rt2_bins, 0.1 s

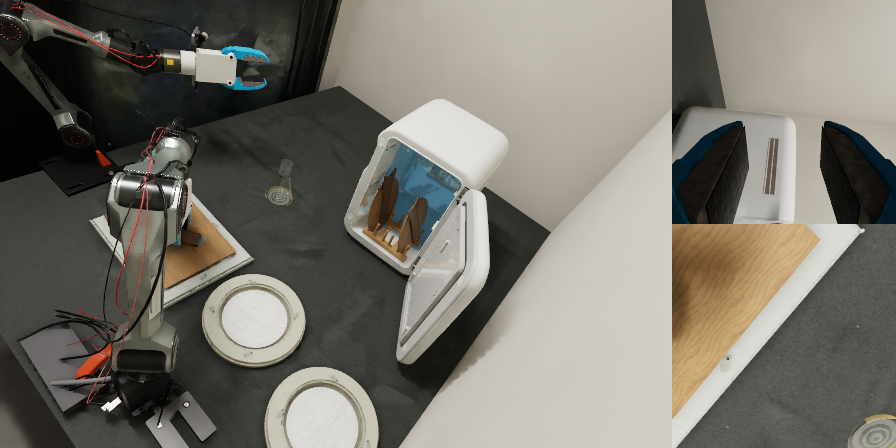R 150 -19 40, 4 6 -100, 60 79 7, 38. L 460 253 322, 97 -23 2, 1 12 99, 49. Camera -44 -707 863, 52 50 -69, 83 -50 27

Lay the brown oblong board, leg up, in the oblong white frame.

0 128 128 127 128 128 128 222 128 128 128 128 128 128 174
